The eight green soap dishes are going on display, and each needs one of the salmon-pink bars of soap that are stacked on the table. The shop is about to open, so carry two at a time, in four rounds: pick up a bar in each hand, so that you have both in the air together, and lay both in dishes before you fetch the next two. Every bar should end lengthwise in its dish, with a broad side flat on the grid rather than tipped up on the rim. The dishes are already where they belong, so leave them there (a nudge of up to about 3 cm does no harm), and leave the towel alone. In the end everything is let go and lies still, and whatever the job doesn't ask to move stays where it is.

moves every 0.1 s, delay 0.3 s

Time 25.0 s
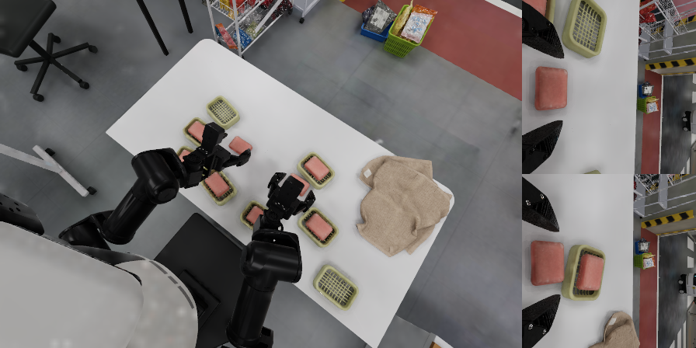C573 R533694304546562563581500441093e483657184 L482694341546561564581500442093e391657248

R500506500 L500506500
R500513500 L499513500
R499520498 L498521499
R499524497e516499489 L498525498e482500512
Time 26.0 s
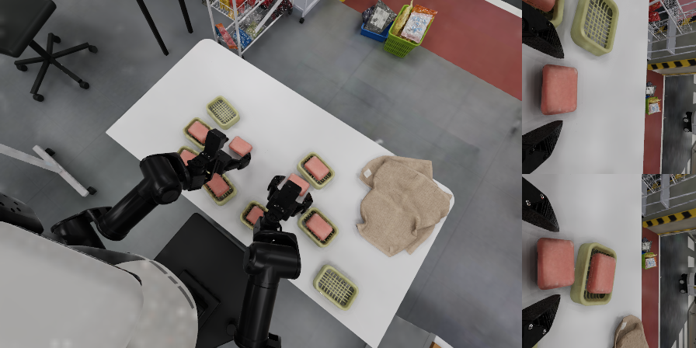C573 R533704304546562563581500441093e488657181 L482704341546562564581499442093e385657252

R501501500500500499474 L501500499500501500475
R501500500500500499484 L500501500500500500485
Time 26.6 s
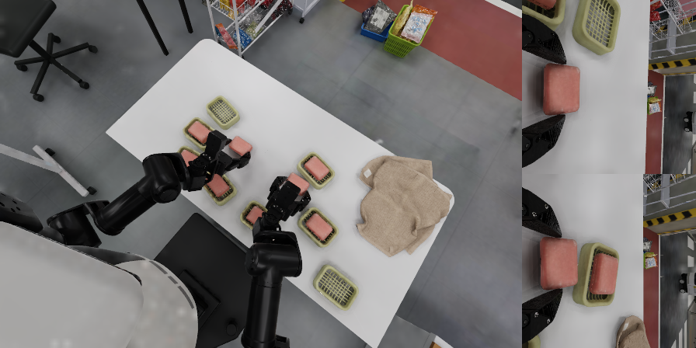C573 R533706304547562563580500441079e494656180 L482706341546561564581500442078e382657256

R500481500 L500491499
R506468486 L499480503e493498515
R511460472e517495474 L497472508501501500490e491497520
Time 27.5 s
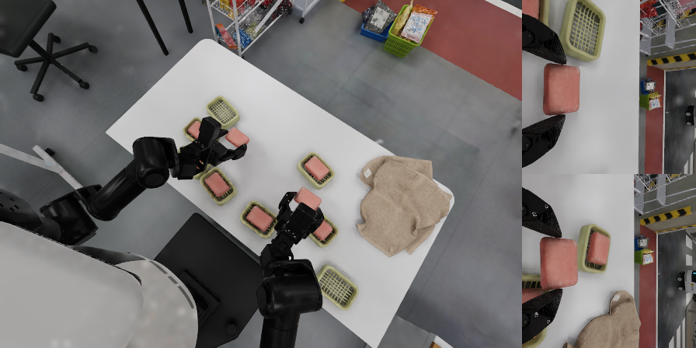C573 R540690284547562563580500441079e499651161 L479695347549563561578499437078e378655266

R521499432 L481492536502504501490
R521500433 L483493534501504500490
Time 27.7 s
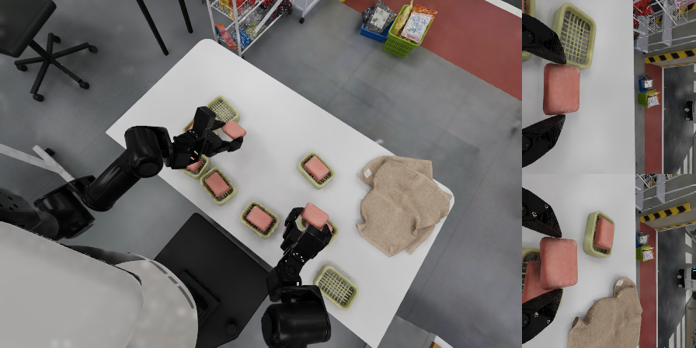C573 R544688271547561563580501440079e500646148 L477693352552562559576499435078e375654271

R521503432499502500490 L483494535501504500490
R521506431 L483495535501504500490
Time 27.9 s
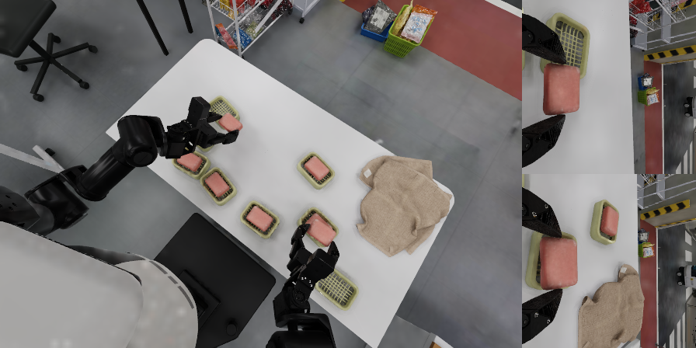C573 R548687258548561563579501439079e499638136 L473692359554562557573500432078e372651276

R519509439 L485497531501503500490
R517511447498502500490 L487499526501503500490
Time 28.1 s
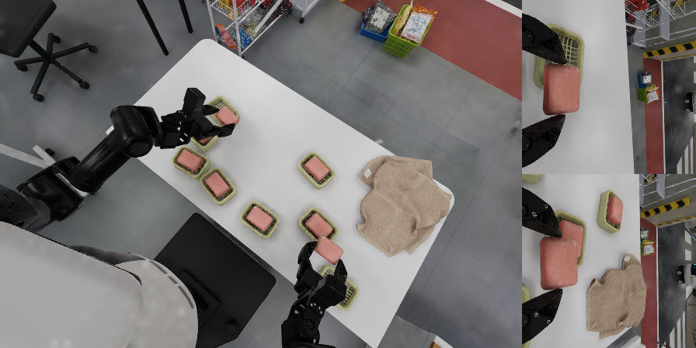C573 R552687246548561563579501439079e496629126 L470691365556562555571500429078e369649281

R511510466 L492500517
R507510480 L494501512
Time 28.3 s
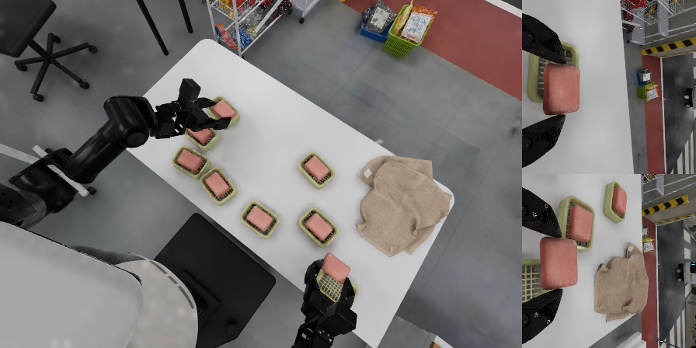C573 R556687233548561563579501438079e491620118 L467691371557562553568500427078e367646285

R503505493 L499500504
R502501497 L500498502
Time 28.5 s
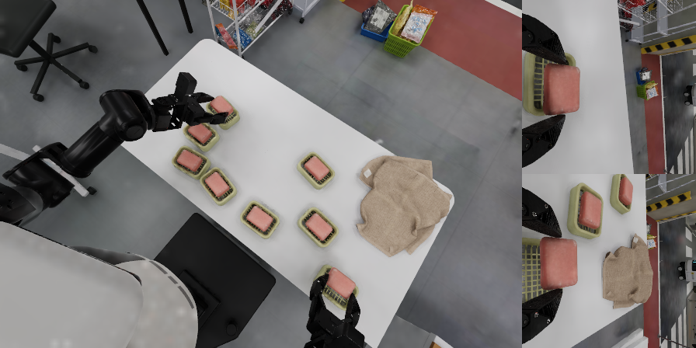C573 R558690224549562562578501438079e488615115 L465691375558562552567500426078e366644288

L501497501
L501497501
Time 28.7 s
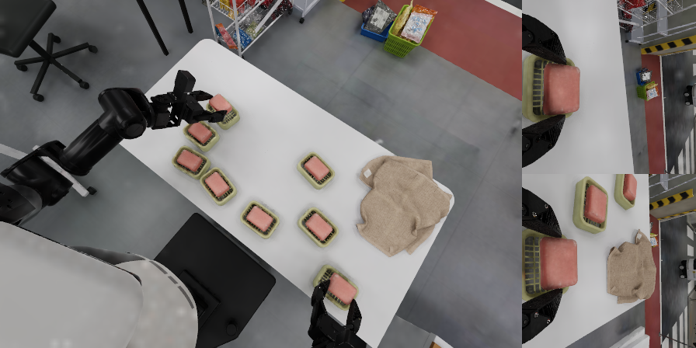C573 R559691221549562561578500437079e486614115 L464692377558562552567500426078e366643289

L501497501
L501498501
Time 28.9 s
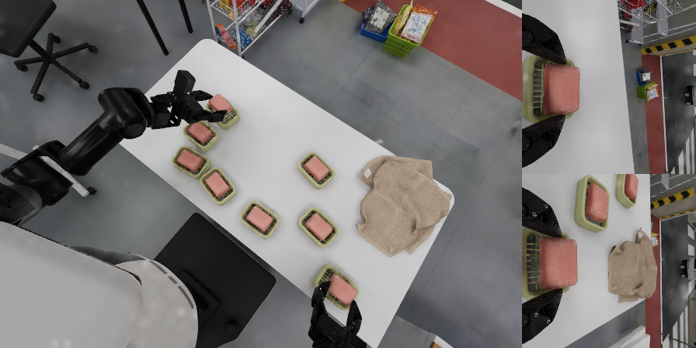C573 R560692221549562561578500437079e486614115 L464692377558562552567500426078e365643289

L501498501
hold
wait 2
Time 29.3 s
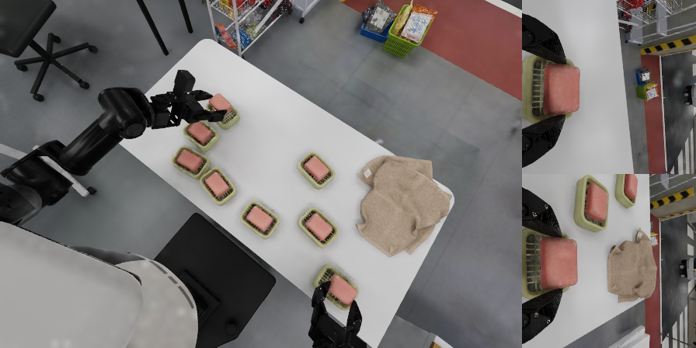C573 R560692221549562561578500437079e486614115 L464692377559562553567500426078e365643289

hold
R499506500 L500506500
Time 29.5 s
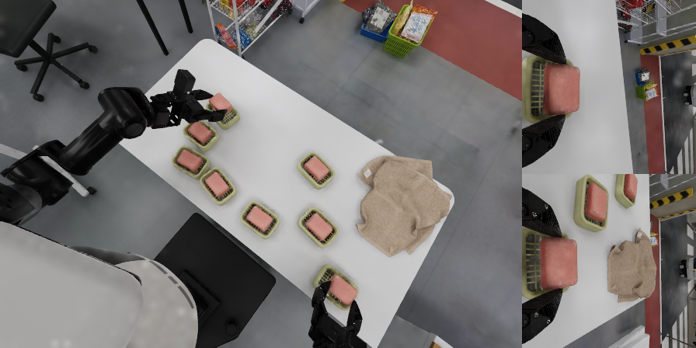C573 R560691221549562561578500437079e486614115 L464691377559562553567500426078e366643289

R499511499 L500511500500501500490
R498518498 L499518499
R499520499 L499522498499501500490
R499518500 L499520498
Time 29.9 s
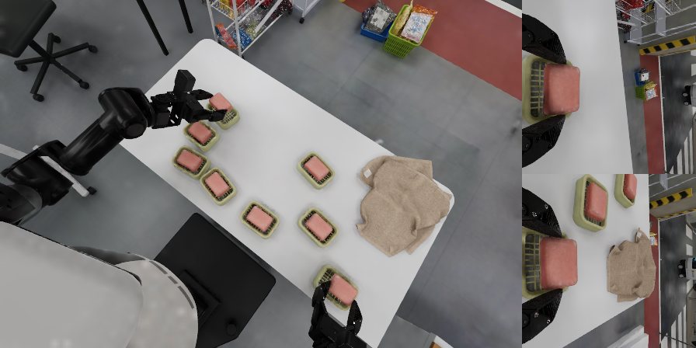C573 R560692221549562561578500437079e486615115 L464692378559561553566500425078e366643289

R499515501 L499517498
R499509501 L500511498
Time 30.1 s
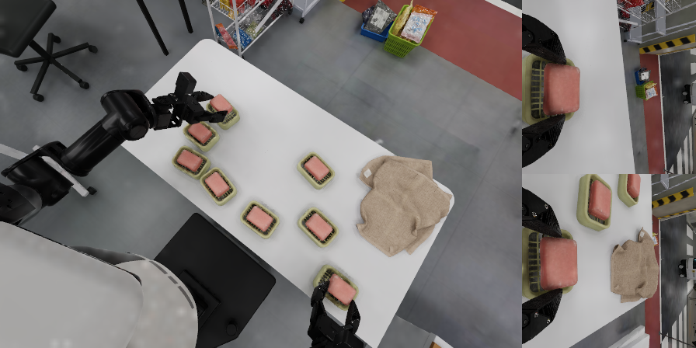C573 R560696220549562561578500437079e486616115 L464695378560561552566500425078e366643289

R499506500 L500507498
R500503500500500499515 L500504498500500500516
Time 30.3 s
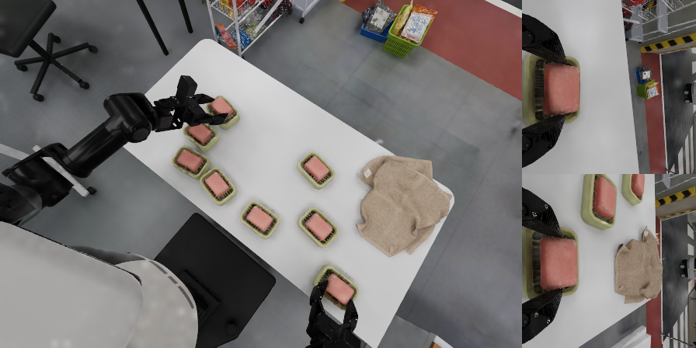C573 R560699220549562561578500437079e486617116 L464699378560561552566500424078e366644288

R500502500500500500515 L500503499500500500516
R499502500500500500512 L500503498499500500513
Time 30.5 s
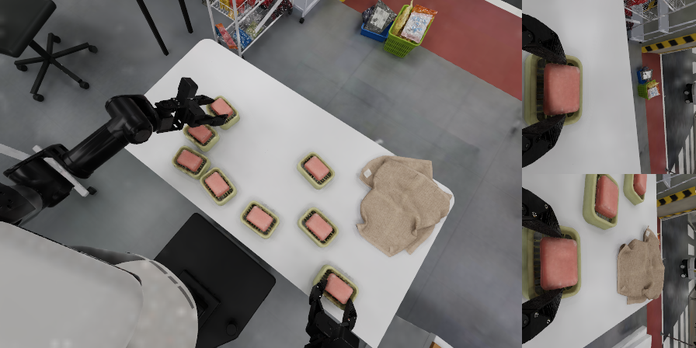C573 R560701220549562561578500437079e486618117 L464700378560561552566500425078e366644288

R499502500499500500506 L500503498499500500506
R499502500 L500503498
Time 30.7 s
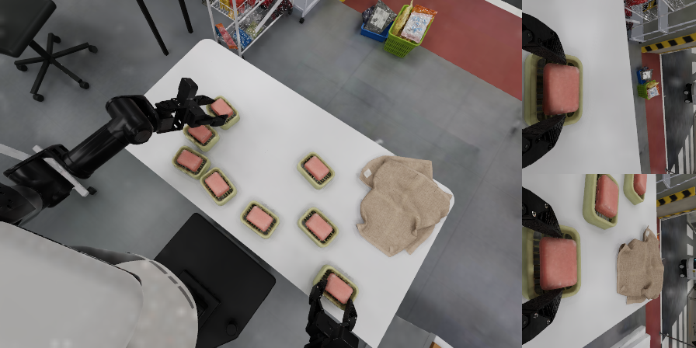C573 R560701220550561561578500437083e486618117 L464700378560561552566500425083e366644288

R499502500 L500502499
hold
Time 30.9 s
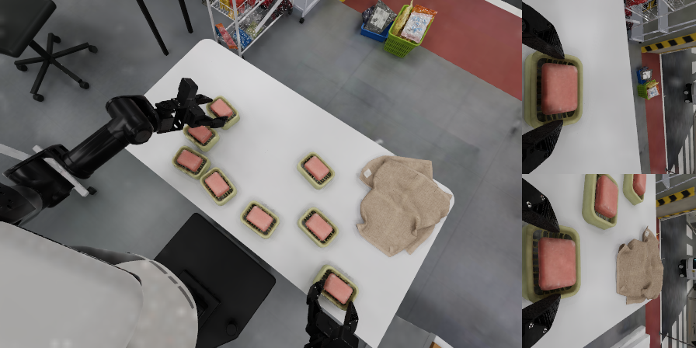C573 R560701220550561561578500437092e486619117 L464701378560561552566500424092e366644288

hold
hold
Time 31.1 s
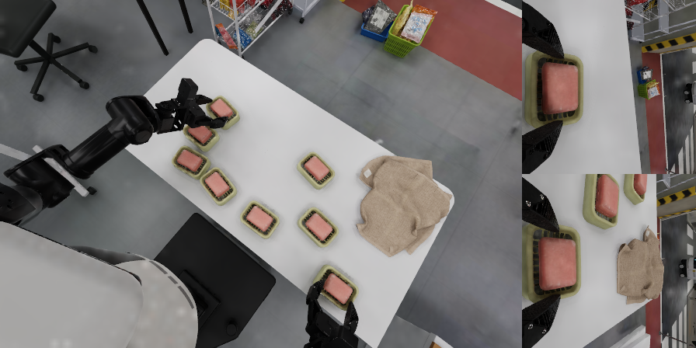C573 R560701220550561561578500437092e486619117 L464701377560561552566500425092e366644288

R500491500 L500491500
R500482500 L500481500
R498461496 L495459500
R495446491 L491443498
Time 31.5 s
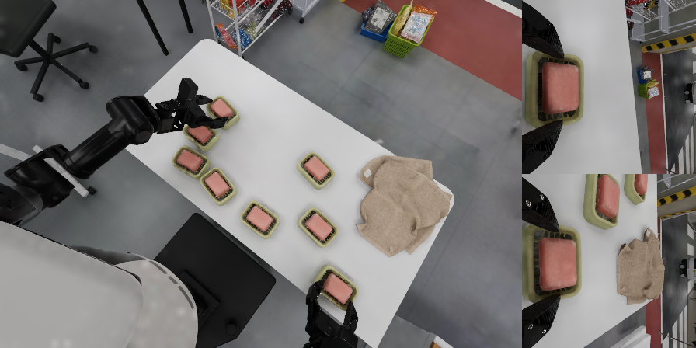C573 R559701220550562561578500437092e486618117 L464701377560562551565499424092e366644288

R488452482 L483448491
R482466473 L475462485
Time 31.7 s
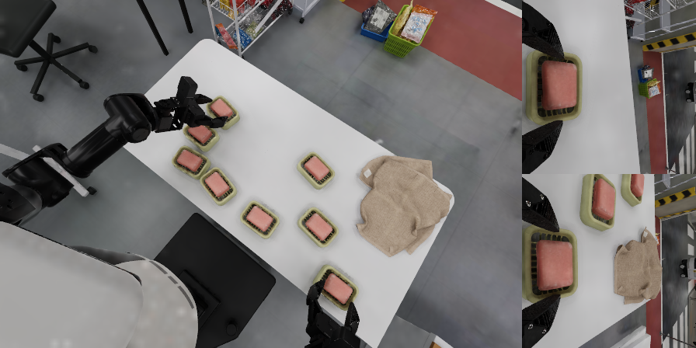C573 R559696220549562561578500437092e485616115 L464697376560562550565498424092e365643288

R483487476 L477486485
R490499484 L484497492
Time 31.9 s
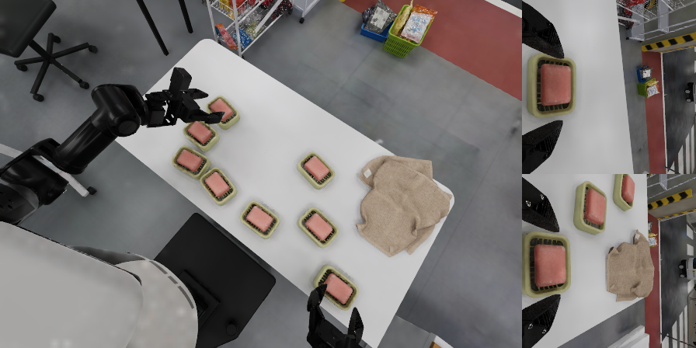C573 R557685219549562561578500437092e482609112 L462686374560562551565498424092e362642289

R496503493 L492502496
R498503497 L496500499
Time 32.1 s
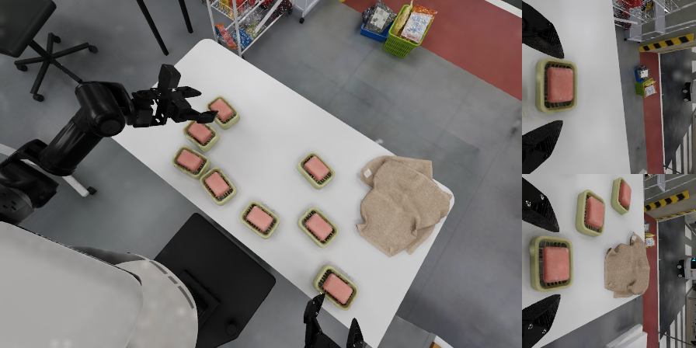C573 R553680214550562561578500437092e476602110 L458680371560562551565499424092e358641286

L498498502
L499498502
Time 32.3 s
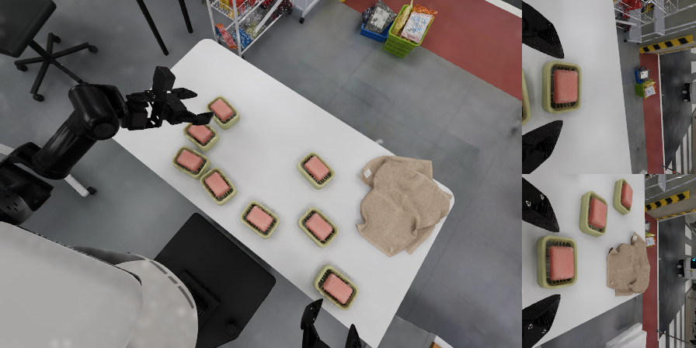C573 R552680211550562561578500437092e474600110 L455680369560562551565499424092e356641284

L499498502
L499498502
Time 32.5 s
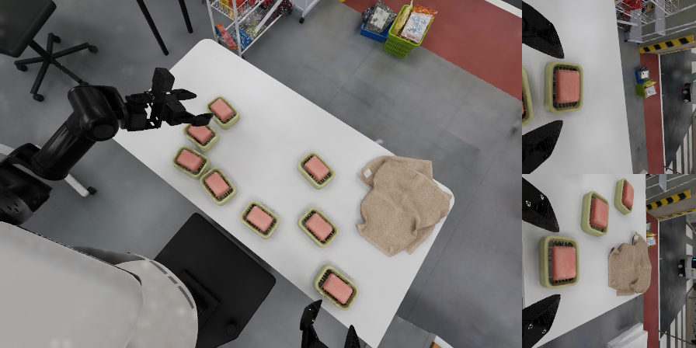C573 R552680211550562561578500437092e473600110 L455680369560562551565499424092e355641284

L499499502
hold
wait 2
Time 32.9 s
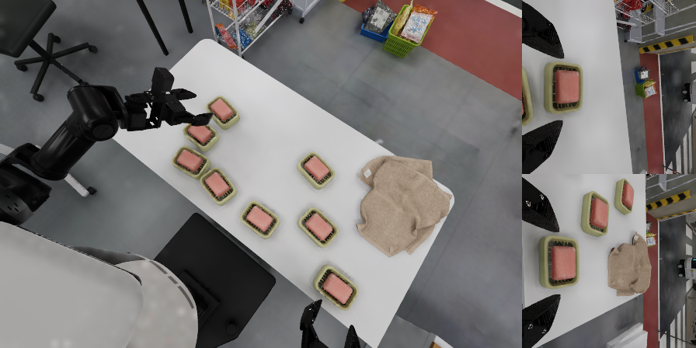C573 R552680211550562561578500437092e473600110 L455680369560562551565499424092e355640284

hold
hold
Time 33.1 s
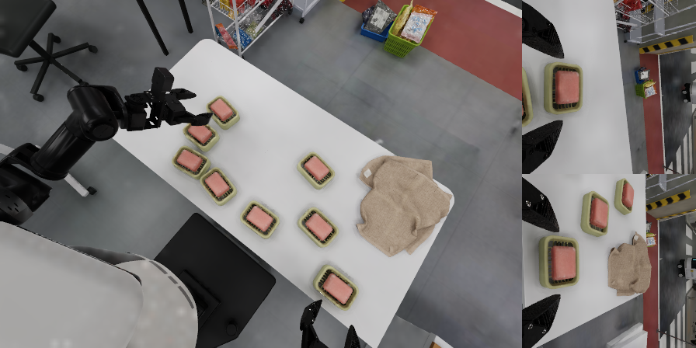C573 R552680211550562561578500437092e473600110 L455680369560562551566499424092e355640284

hold
hold
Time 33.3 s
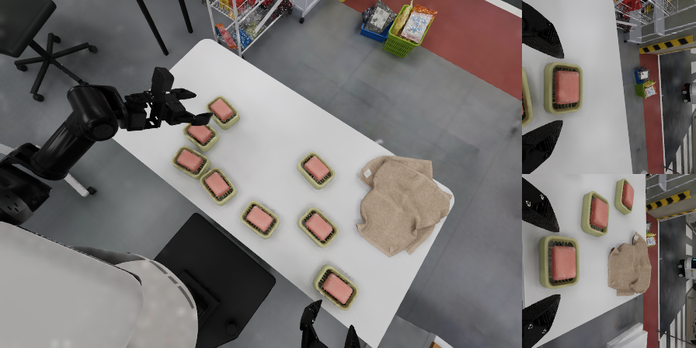C573 R552680211550562561578500437092e473600110 L455680369560562551566499424092e355640284

hold
hold
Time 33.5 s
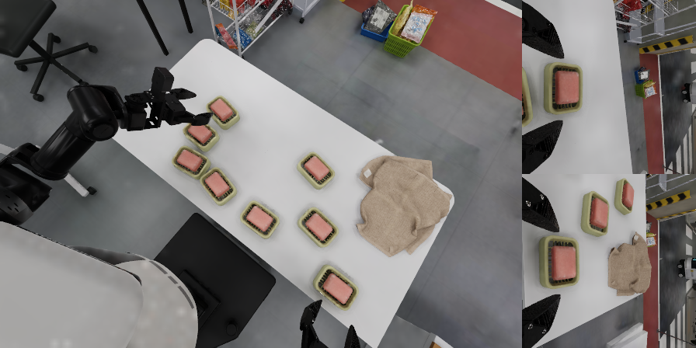C573 R552680211550562561578500437092e473600110 L455680369560562551566499424092e355640284

hold
hold
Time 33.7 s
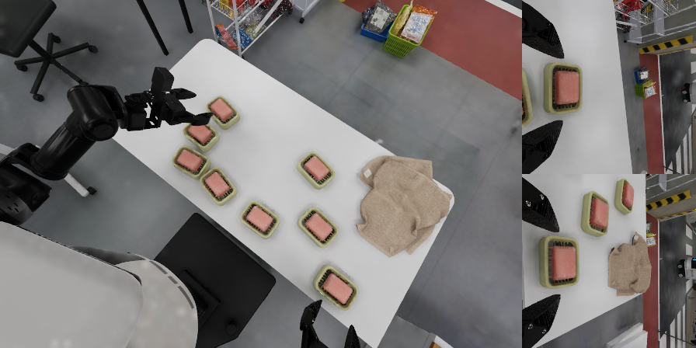C573 R552680211550562561578500437092e473600110 L455680369560561551566499424092e355640284

hold
hold
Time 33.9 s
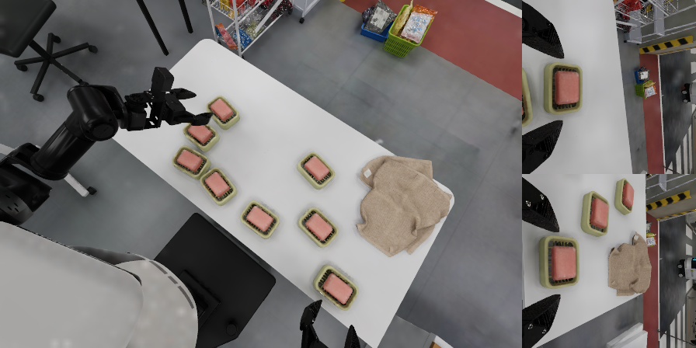C573 R552680211550562561578500437092e473600110 L455680369560561551566499424092e355640284

done
